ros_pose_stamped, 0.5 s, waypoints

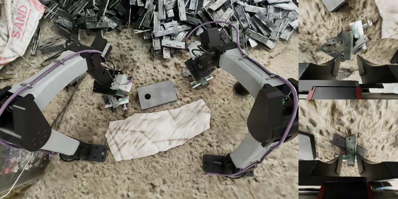R 390 -183 37, 25 17 -95, 61 -79 2, 48. L 285 227 70, -10 -23 -97, -98 18 6, 57. Camera 57 -3 716, 28 6 -96, 8 -100 -4
right_pose: {position: {x: 0.3898, y: -0.1829, z: 0.0369}, orientation: {x: -0.934, y: -0.322, z: -0.147, w: 0.038}}
right_gripper: {position: 0.0484}
left_pose: {position: {x: 0.2849, y: 0.2267, z: 0.0696}, orientation: {x: 0.639, y: -0.759, z: 0.056, w: 0.111}}
left_gripper: {position: 0.0567}

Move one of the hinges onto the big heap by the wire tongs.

right_pose: {position: {x: 0.3971, y: -0.1808, z: 0.0340}, orientation: {x: -0.932, y: -0.322, z: -0.164, w: 0.038}}
right_gripper: {position: 0.0480}
left_pose: {position: {x: 0.2849, y: 0.2267, z: 0.0693}, orientation: {x: 0.639, y: -0.759, z: 0.056, w: 0.111}}
left_gripper: {position: 0.0557}
